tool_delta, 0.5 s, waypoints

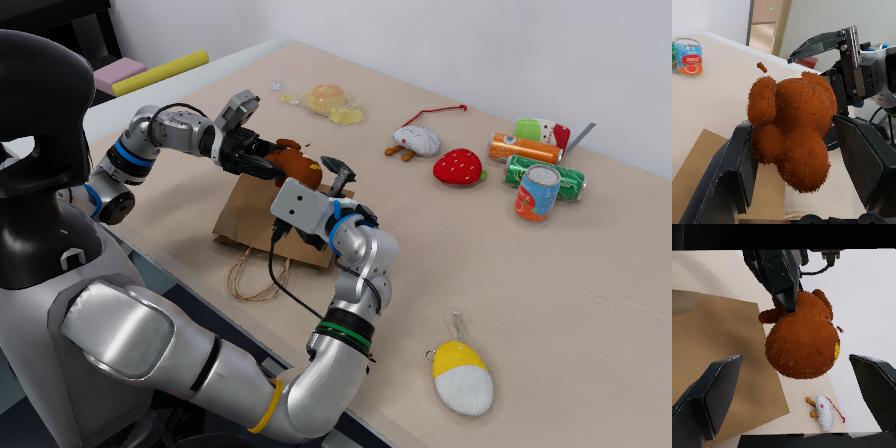R -36 468 572, -43 13 89, 50 -79 35, 81. L -73 458 606, 92 10 -37, -33 -27 -90, 48. Camera 640, 0 69 73, 100 0 0

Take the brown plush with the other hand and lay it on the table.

R481495408499500500501 L498489475510499498457
